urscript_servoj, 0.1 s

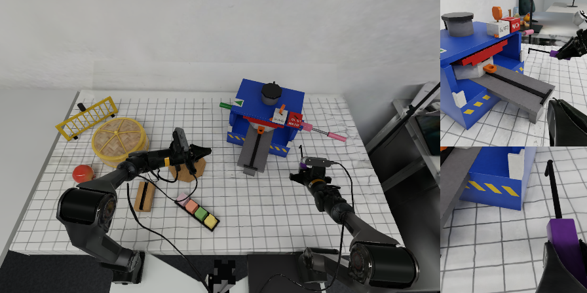R joints -4 72 -21 -11 -8 12, 313 -318 113, 77 -4 -64, -7 -100 -3, 22. L joints -10 94 -48 79 -62 -46, 330 48 217, 32 -92 -21, -95 -32 -3, 0. Camera -104 22 910, 55 -2 -84, 0 -100 2
servoj([-0.0722, 1.2626, -0.3672, -0.1941, -0.1344, 0.2140]) # right
rq_move(199) # right
servoj([-0.1665, 1.6384, -0.8310, 1.3755, -1.0750, -0.7994]) # left
rq_move(255) # left

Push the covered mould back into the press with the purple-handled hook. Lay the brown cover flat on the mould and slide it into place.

servoj([-0.1079, 1.5688, -0.3392, -0.0213, -0.3560, 0.0234]) # right
rq_move(255) # right
